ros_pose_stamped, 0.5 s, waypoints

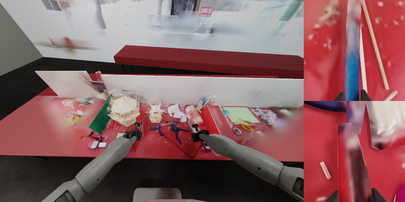R 507 -323 64, 34 -10 -94, 11 -98 14, 28. L 534 186 64, 49 -10 -87, -20 -98 0, 15. Base. Camera 158 61 904, 68 0 -73, 0 -100 0
right_pose: {position: {x: 0.5069, y: -0.3234, z: 0.0640}, orientation: {x: 0.982, y: 0.064, z: 0.169, w: 0.060}}
right_gripper: {position: 0.0283}
left_pose: {position: {x: 0.5343, y: 0.1859, z: 0.0644}, orientation: {x: 0.962, y: -0.096, z: 0.255, w: 0.027}}
left_gripper: {position: 0.0145}
base: {forward: 0.0000, left: 0.0000, turn_left: 0.000}

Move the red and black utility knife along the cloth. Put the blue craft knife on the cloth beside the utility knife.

right_pose: {position: {x: 0.4871, y: -0.2621, z: 0.0640}, orientation: {x: 0.979, y: -0.097, z: 0.176, w: 0.023}}
right_gripper: {position: 0.0000}
left_pose: {position: {x: 0.5043, y: 0.1475, z: 0.0675}, orientation: {x: 0.936, y: -0.241, z: 0.247, w: 0.063}}
left_gripper: {position: 0.0000}
